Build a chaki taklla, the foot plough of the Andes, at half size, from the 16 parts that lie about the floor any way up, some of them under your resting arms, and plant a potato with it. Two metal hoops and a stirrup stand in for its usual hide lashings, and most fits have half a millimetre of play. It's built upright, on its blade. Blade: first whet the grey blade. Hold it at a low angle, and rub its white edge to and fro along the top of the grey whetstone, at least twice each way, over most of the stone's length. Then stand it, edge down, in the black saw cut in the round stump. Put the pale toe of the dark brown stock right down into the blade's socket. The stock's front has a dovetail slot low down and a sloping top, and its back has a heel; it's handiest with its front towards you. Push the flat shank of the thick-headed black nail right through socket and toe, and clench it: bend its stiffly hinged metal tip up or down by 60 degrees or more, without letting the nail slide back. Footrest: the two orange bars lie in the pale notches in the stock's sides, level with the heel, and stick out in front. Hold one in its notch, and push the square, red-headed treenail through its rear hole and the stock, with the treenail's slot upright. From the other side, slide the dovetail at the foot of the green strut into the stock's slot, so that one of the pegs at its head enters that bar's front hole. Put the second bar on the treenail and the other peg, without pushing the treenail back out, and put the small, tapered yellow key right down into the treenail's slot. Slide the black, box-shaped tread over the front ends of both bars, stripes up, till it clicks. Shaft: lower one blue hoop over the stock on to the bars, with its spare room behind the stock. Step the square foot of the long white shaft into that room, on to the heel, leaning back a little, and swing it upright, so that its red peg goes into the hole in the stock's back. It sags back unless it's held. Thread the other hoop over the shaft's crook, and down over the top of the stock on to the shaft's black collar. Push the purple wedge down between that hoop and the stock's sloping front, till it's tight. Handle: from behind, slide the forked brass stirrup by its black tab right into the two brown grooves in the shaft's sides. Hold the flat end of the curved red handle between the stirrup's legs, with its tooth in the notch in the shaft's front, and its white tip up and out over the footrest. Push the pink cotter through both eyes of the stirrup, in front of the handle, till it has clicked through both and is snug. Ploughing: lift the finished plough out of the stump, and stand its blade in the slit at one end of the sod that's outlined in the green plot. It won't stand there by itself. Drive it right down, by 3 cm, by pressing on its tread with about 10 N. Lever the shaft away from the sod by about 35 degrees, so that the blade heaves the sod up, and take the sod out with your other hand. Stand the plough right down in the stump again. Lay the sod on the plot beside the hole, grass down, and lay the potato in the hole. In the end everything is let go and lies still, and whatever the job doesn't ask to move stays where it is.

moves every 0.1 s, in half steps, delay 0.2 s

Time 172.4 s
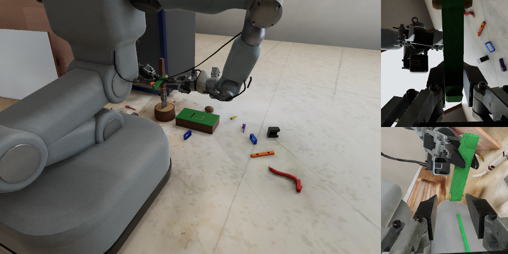C534 R469607493408515536529588538035e554516426 L470606504585527455489593535017e349523567

R495508509477526489500 L503526507487494528490
R494504510478526491500 L502526508486494531490
R494504512477526489500 L504526509488494530490
R494506512477524489500 L504526509487494528490
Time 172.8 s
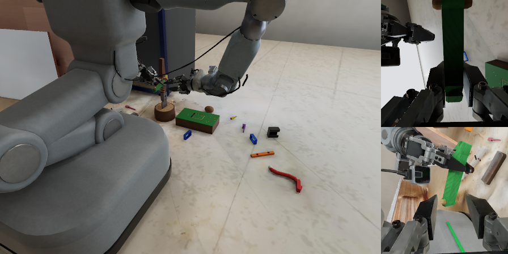C534 R471610495418531549543589515035e552510415 L470613506580541456466591524017e351521568

R494504512480524490500 L502528510488494530490
R494504512479524488500 L504530514488494530490
R494504512479526488500 L506526513487494528490
R493502514480526490500 L505530515488492530490
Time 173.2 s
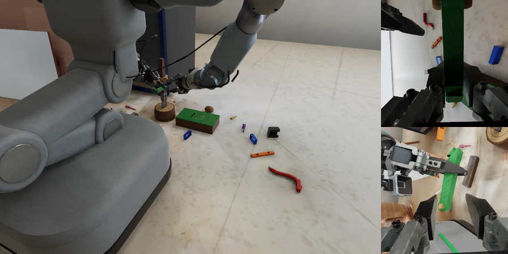C534 R472614496432548556552585490035e548505406 L471619508571554455445583512017e356519570

R494504512477524489500 L503530516488492530490
R491508513479522488500 L504526514489494527490
R487506519484520490500 L504524514491494524490
R484502512491512495500 L505514511497498512490
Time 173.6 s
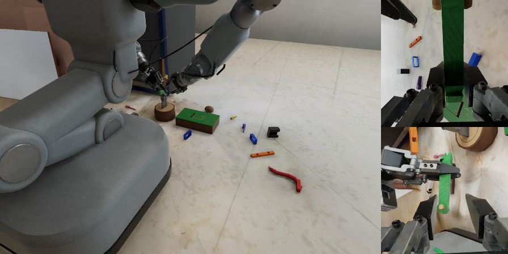C534 R473617498452566558556574463035e547503402 L472627510559565452425567499017e364518571

R485502509 L503506507498500505490
R489508510 L500504504498500505490
R491512509 L502502504
R492512506 L502502504499498503490
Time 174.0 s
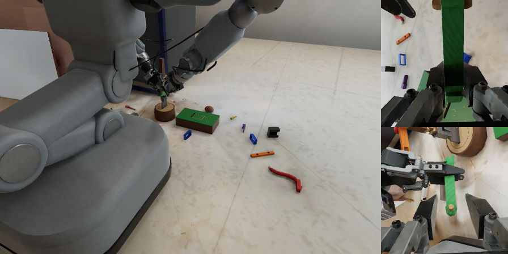C534 R471618501456569558555572457035e548505405 L472629511555568451421561496017e367517571

R492512506497502499500 L502502504498498505490
R492512506 L501504502
R493508503
R497506499
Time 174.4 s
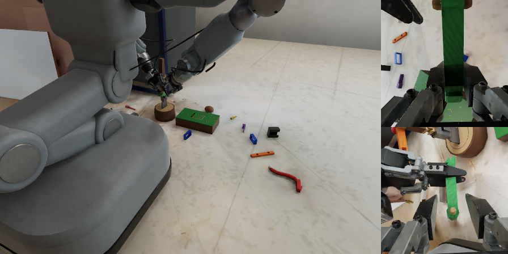C534 R469620503457569558555571457035e550507409 L472630511553569451419559495017e368517571

R499504498
hold
hold
hold
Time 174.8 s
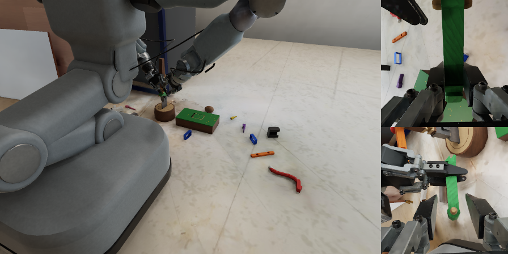C534 R469620503457569558555571456035e551509412 L472630512553569451419559495017e369517572

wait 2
R494512510
R488522517
R488524517
R494514507
R494512507
R494512510
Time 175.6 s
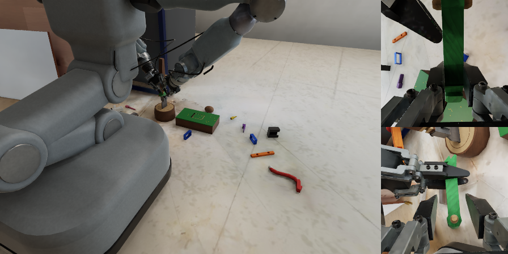C534 R467624506457569558555571456035e553512418 L472630512553569451419559495017e369517572

R494512510
R497508508
R497508508
R495508509
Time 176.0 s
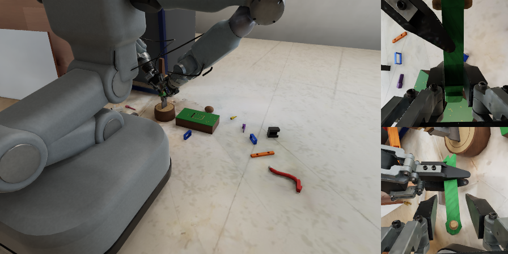C534 R465626507457569557555571456035e554515422 L472630512553569451419559495017e369517572

R496508511
R499504507500498500465
R500500504499498498465
R502498504500500500477
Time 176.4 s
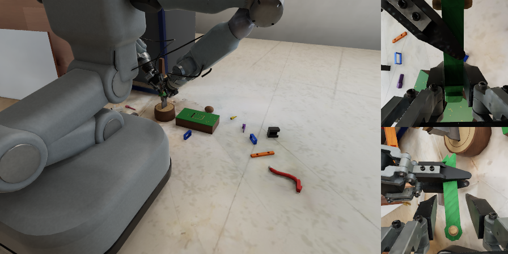C534 R464628508456570557555571456029e554516425 L472630512553569451419559495017e369517572

R504500503500500500486
R504500503500500500486
R504500503502500499486
R504500503
R504500503
R504500503
R504500503
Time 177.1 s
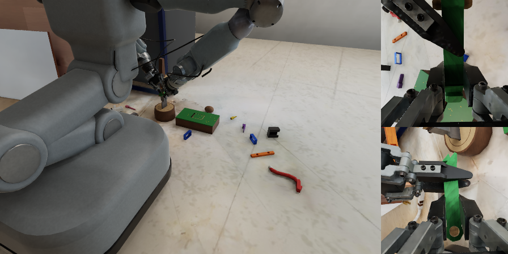C534 R464628508456570557556571457015e554516426 L472630512553569451419559495017e369517572

R504500503
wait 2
L500500500498500501519
L500500500498500501519
L500500500500500500516
R495496498 L501500502500500500505
R495496498
R497498499
